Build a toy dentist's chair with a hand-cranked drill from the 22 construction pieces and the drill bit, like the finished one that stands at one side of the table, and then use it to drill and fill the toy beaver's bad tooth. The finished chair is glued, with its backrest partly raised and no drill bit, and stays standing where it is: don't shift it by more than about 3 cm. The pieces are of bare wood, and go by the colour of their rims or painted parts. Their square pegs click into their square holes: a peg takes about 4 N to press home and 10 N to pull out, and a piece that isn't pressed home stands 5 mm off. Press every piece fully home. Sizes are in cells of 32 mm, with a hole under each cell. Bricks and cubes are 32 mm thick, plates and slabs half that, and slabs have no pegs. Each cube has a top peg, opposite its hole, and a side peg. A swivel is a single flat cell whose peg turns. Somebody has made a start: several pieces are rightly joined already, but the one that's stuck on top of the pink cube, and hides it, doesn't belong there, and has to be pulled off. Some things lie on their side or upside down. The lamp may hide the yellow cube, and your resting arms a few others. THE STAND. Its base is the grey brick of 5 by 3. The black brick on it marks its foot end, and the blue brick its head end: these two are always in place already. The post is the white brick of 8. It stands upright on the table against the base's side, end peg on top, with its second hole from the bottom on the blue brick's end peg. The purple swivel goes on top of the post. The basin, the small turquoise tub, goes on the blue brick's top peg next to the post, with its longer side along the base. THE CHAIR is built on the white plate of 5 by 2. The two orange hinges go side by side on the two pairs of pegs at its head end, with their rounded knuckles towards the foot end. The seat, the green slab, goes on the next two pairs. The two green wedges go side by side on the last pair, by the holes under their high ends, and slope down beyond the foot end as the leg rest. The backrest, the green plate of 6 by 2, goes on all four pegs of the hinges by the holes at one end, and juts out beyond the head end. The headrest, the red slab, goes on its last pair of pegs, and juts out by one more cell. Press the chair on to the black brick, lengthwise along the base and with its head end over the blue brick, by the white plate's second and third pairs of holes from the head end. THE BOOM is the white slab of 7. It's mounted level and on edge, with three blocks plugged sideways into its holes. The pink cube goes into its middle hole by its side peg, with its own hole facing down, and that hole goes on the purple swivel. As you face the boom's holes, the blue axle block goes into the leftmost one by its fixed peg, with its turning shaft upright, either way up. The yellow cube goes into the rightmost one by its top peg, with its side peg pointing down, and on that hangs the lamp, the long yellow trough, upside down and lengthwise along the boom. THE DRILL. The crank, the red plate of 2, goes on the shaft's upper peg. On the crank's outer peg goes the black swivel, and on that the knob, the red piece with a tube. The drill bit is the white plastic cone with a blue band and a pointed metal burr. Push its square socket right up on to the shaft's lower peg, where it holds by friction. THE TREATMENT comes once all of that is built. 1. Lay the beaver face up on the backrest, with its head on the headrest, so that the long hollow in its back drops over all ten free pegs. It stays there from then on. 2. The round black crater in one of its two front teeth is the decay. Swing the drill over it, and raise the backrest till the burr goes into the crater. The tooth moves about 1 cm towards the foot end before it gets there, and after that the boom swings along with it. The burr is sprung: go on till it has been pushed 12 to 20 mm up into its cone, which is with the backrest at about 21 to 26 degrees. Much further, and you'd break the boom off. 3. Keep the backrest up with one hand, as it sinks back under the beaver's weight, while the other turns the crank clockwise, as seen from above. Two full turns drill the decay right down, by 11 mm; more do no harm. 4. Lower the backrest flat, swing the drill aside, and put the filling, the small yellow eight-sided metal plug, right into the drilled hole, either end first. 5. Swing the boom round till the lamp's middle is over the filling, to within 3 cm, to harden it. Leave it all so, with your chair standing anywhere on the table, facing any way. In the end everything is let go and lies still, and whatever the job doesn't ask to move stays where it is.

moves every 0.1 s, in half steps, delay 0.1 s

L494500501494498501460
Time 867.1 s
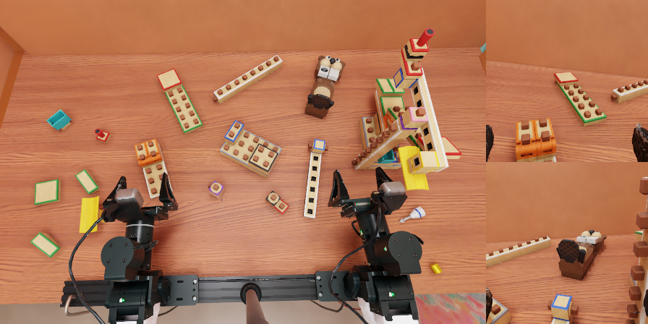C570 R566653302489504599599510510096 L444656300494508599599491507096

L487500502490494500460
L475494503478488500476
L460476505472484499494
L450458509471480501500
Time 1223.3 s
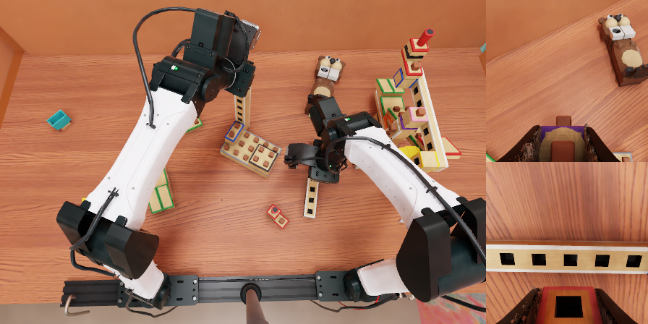C570 R550681309499600499517501599030 L501632355537569562586498450030

L498500498498496498490
L502500498498500498490
L502498500
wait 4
L502496500
hold
L502496500
L502496500
L502496500
L502496500
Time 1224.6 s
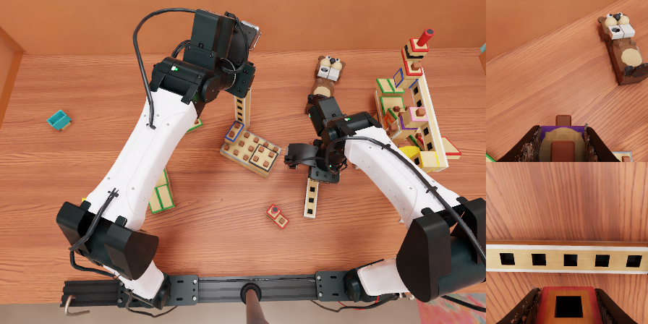C570 R550681309499600499517501599030 L501632355537570561586498450030

L502496502
L502498502
L502496502
L502496502
L502496502
L502496502
L502496502
L502496502
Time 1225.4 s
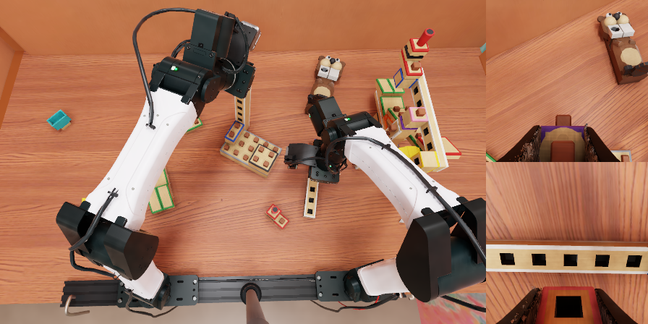C570 R550681309499600499517501599030 L501632355538570561586498450030

L503498505
L501498504
L502498502
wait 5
L500502500
L499506496498498502490
L499506496
L497508495
L494510499
L494512499498496502490
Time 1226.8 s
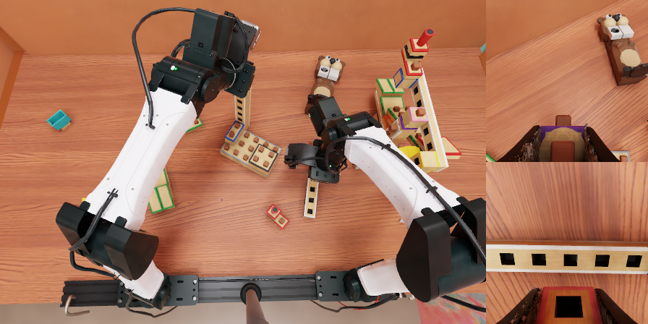C570 R550681309499600499517501599030 L502632355538570561587497450030

L494516497497500504490
L495520495497502507490
L497524493495502505490
L499524494493502503490
L501526496494500501490
L500526498494496499490
L498526498493498503490
L497528495493500505490
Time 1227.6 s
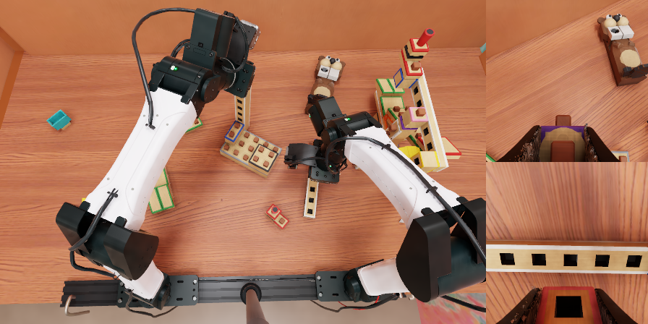C570 R550681309499600499517501599030 L502632355538570561587496451030

L497528495495502505490
L497528495495502505490
L497528495495500505490
L497528495495500505490
L497528495495500505490
L496528497495500505490
L496528497495500505490
L496528497495500505490
L496528497495500505490
L496528497495500505490
L496524497495500505490
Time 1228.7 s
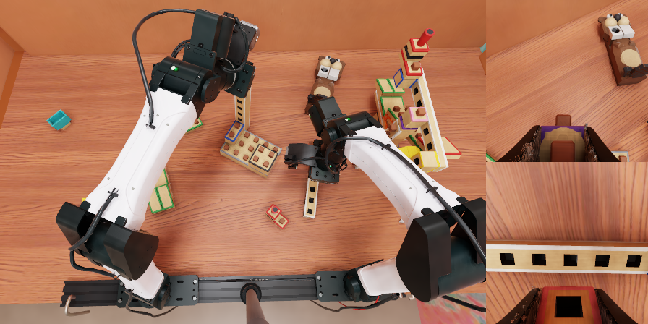C570 R550681309499600499517501599030 L501632355538570561587496451030

L495524495495500505490
L495522495495500505490
L494520497495500505490
L495520495495500505490
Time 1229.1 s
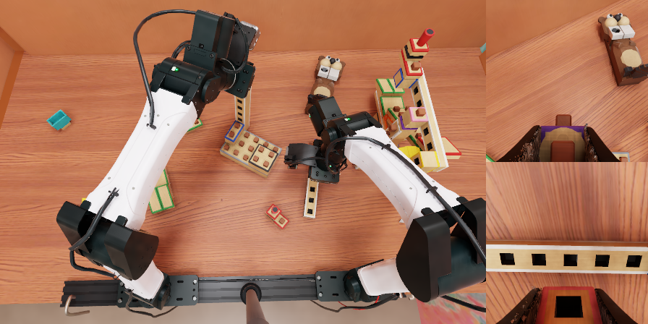C570 R550681309499600499517501599030 L502633355538570561587496451030

L495520495495500505490
L495520495495500505490
L494520497495500505490
L495520495495500505490
L494518497495500503490
L494518497495500503490
L497516495
L499516496
L497528493493500505490
L495540493491500506490
L495550493487500506490
L493562493484498507490
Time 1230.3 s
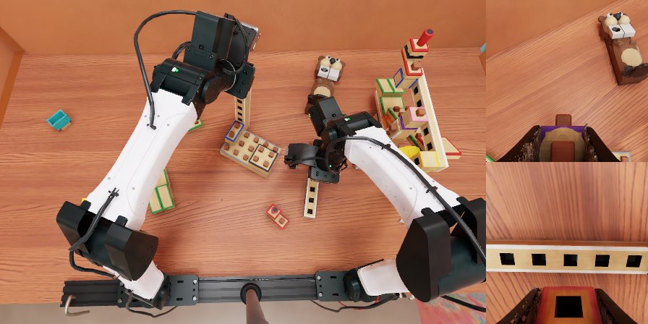C570 R550681309499600499517501599030 L501633355538570561587497450030

L494572491482498509490
L494582489480498510490
L492592488475498512490
L490602488473498513490
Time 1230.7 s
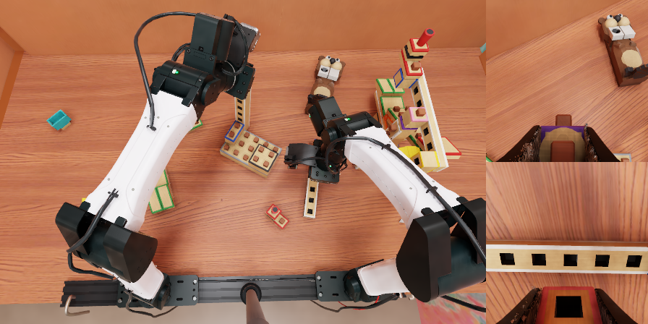C570 R550681309499600499517501599030 L502633355538569562587497450030

L492602488473498513490
L494608487471498511490
L494616489470498511490
L494622487465498512490
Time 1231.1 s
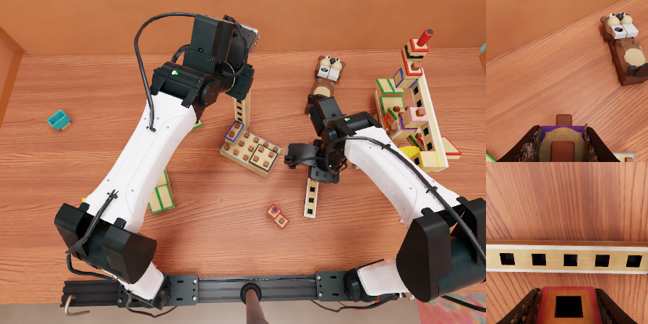C570 R550681309499600499517501599030 L501634355537569563587499450030

L494622487465498512490
L494622487462496507490
L494620489458496504490
L496622487465498504490
L498622487471498503490
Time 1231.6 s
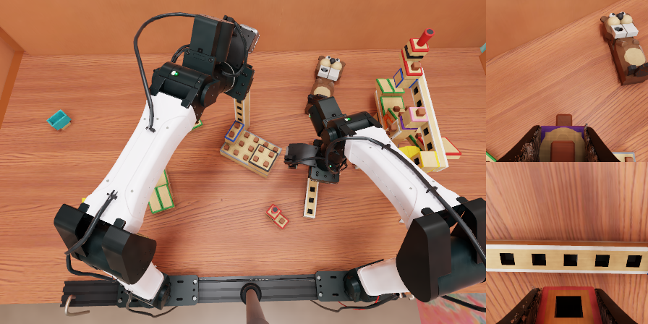C570 R550681309499600499517501599030 L501634355537569562587499450030

L499622486474498509490
L499620486472498517490
L500624488465498522490
L498622489461498523490
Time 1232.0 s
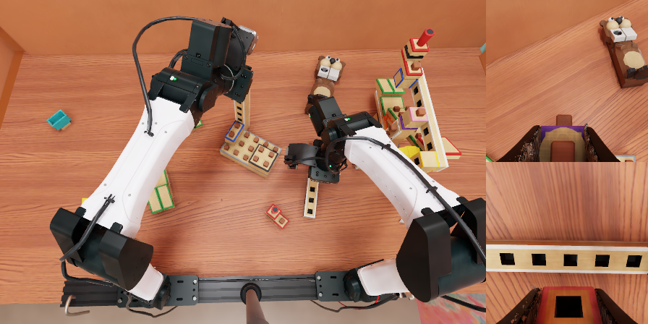C570 R550681309499600499517501599030 L501633355538567564587499450030

L498620491456498518490
L497618495455498512490
L496620489464498509490
L495620485472498509490
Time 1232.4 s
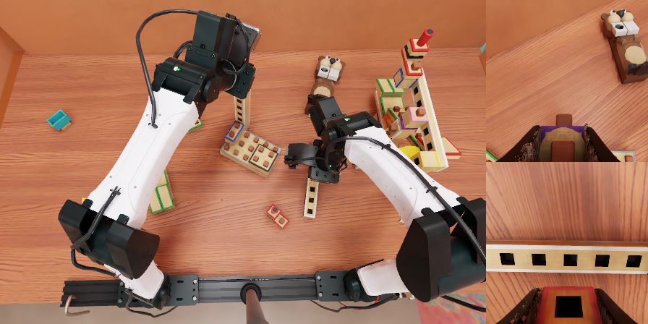C570 R550681309499600499517501599030 L501634355536570561587499450030

L495620481472498509490
L495618485470498509490
L494620487466498510490
L496618487466498510490
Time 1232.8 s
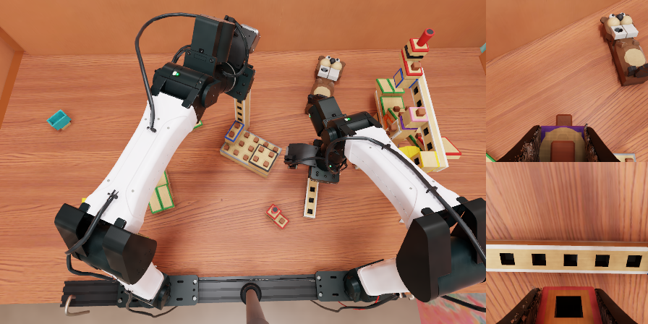C570 R550681309499600499517501599030 L501634355537569563587499450030

L497620485465498512490
L497622485465498512490
L495622485465498512490
L494622487465498512490
L496600489470498509490
L498580491477498506490
L499560494483498503490
L501540494488498500490
L503520496492500499490
L502502498497500495490
L504502499
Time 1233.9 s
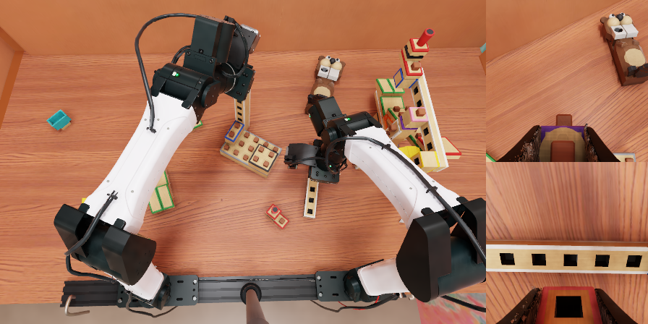C570 R550681309499600499517501599030 L501634355537568563587499450030

L504504499
L504504499496500497528
L504504499496500497528
L504502501497500495522
L504498503
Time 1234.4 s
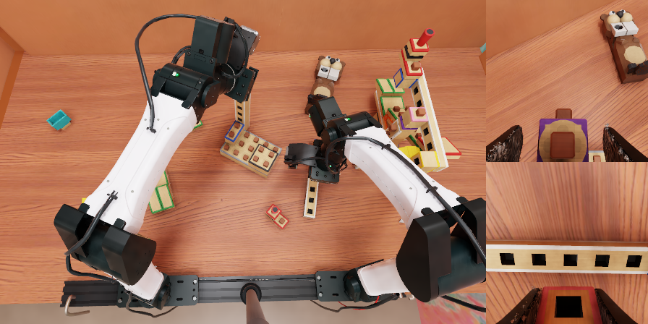C570 R550681309499600499517501599030 L501634354536569562587499450057

L504498503
L504498503
L504498503
L504498503
L503498505
L501498504
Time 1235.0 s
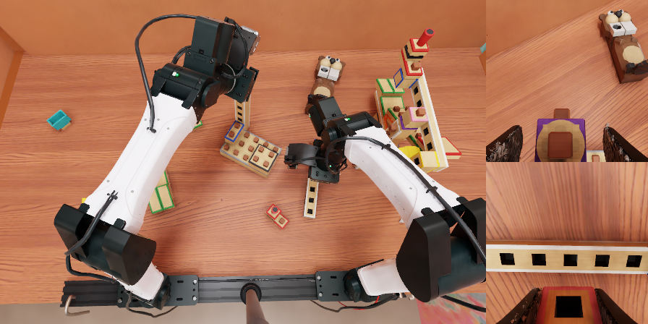C570 R550681309499600499517501599030 L501634354537569562586498450057

L501498504
L501498504
L501498504
L501498504
L501498504
L501498504
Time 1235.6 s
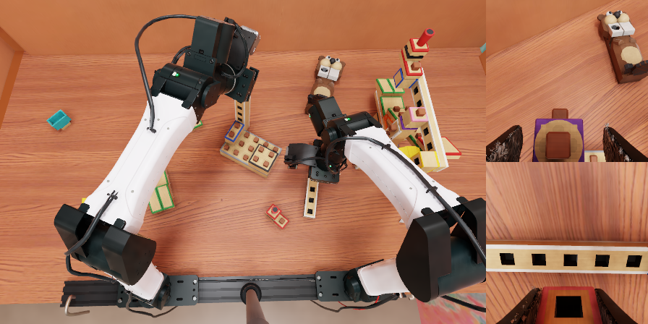C570 R550681309499600499517501599030 L502634354538569561587497450057

L499498504
L499498504
L499496504
L499496504
L499496504
L499496504
L499496504
L499496504
L499496504
L499496504
L500496502
L500494502
L500496502
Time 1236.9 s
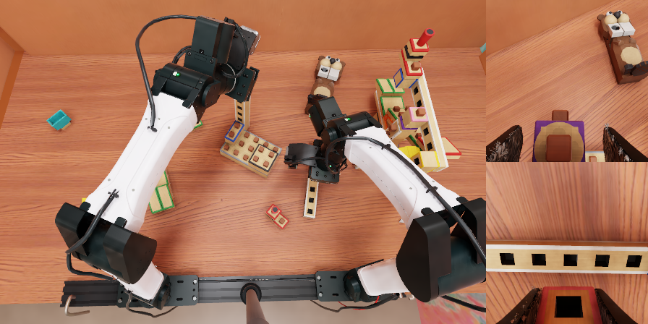C570 R550681309499600499517501599030 L502635354538569561587497450057

L500496500
L500496500
L492482488
L484468475
L478454463
L476436455
L483432462511500498500
L489440473511500498500
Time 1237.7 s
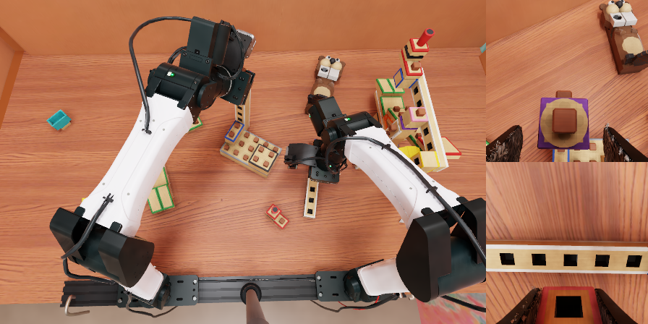C570 R550681309499600499517501599030 L499634351537572559587496451057

L493460482508500500500
L494472487
L496472489506500499500
L496472489
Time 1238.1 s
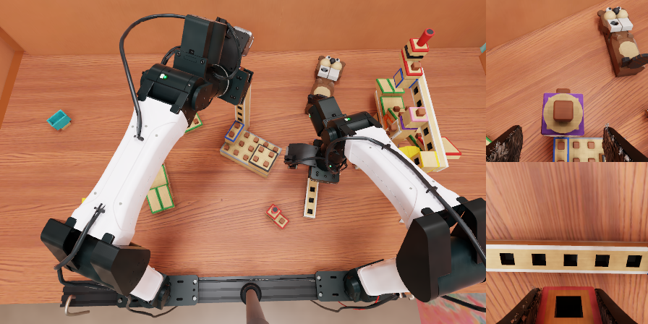C570 R550681309499600499517501599030 L498631350537571560587496451057

L496472489
L496472489
L496472489
L496472489
L496474489
L496474489
L496474489
L496474489
L496476489
L496476489
L496476489
L496476489
L496476489
L498480491
L499490494
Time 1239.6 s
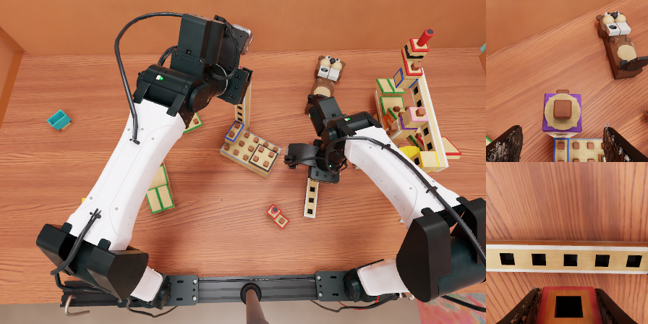C570 R550681309499600499517501599030 L498628349538569562587496451057

hold
L500504500
L500504500
L500504500
R500502500 L496502497
R500504502 L493500495
R500518500 L474502495500494502500
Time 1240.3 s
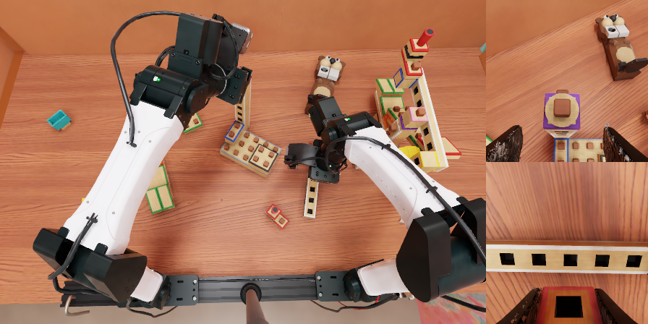C570 R550681309499600499517501599030 L498627348538568562587496451057

R500534500 L458504498502488502500
R503542493 L434518504502480502500
R504542489494500497490 L421532510502474502500
R504532489494500497490 L429538509499476504500
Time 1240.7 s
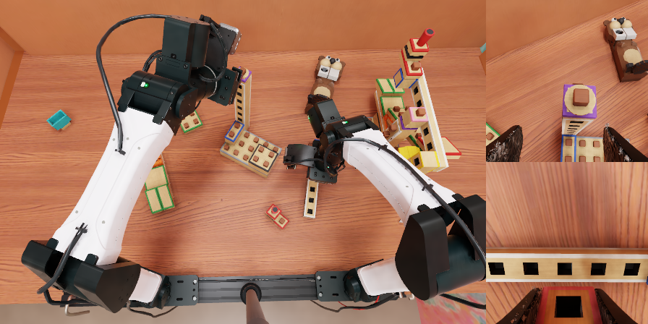C570 R550685310499600501517499599030 L491626348535567566589497455057

R504522491 L426542506497474504500
R503518493 L422540506499472504500
R501516494 L416542505499470504500
R501514492 L414542500500470502500
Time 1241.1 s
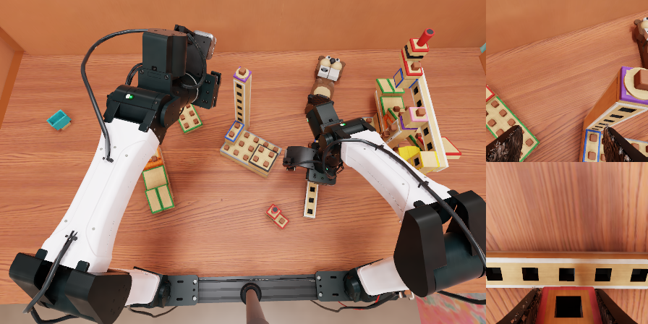C570 R550687310499600501517499599030 L480631349526566570594498467057

R503512493 L413544496500470502500
R503512493 L414546492500470502500
R503512493 L415548488499468504500
R503512493 L415548484499468504500
